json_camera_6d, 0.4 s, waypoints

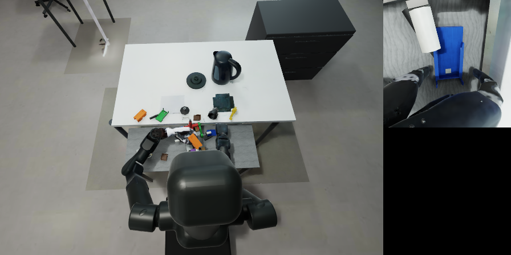R 171 32 1221, -4 27 96, -3 -96 27, 63, tips -1 90 170, -5 170 181, -10 98 117, -31 99 119, -48 100 120. L 11 76 1011, 66 72 -21, 75 -62 23, 39, tips -7 107 159, -6 171 168, 8 110 110, 33 113 109, 41 114 111. Camera 1092, -2 -40 -92
{"right": {"position": [0.171, 0.032, 1.221], "rotation": [-0.999, 0.022, -0.048, -0.034, -0.963, 0.266], "gripper": 0.063, "thumb": [-0.001, 0.090, 0.170], "index": [-0.005, 0.170, 0.181], "middle": [-0.010, 0.098, 0.117], "ring": [-0.031, 0.099, 0.119], "little": [-0.048, 0.100, 0.120]}, "left": {"position": [0.011, 0.076, 1.011], "rotation": [-0.036, 0.309, 0.950, 0.749, -0.621, 0.230], "gripper": 0.039, "thumb": [-0.007, 0.107, 0.159], "index": [-0.006, 0.171, 0.168], "middle": [0.008, 0.110, 0.110], "ring": [0.033, 0.113, 0.109], "little": [0.041, 0.114, 0.111]}}

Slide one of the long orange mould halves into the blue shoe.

{"right": {"position": [0.168, 0.041, 1.240], "rotation": [-0.998, 0.019, -0.056, -0.034, -0.961, 0.274], "gripper": 0.062, "thumb": [-0.001, 0.090, 0.170], "index": [-0.005, 0.170, 0.181], "middle": [-0.010, 0.098, 0.117], "ring": [-0.031, 0.099, 0.119], "little": [-0.048, 0.100, 0.120]}, "left": {"position": [0.011, 0.076, 1.011], "rotation": [-0.035, 0.309, 0.950, 0.749, -0.622, 0.230], "gripper": 0.000, "thumb": [-0.008, 0.107, 0.159], "index": [-0.006, 0.170, 0.168], "middle": [0.008, 0.110, 0.110], "ring": [0.033, 0.113, 0.109], "little": [0.041, 0.114, 0.111]}}
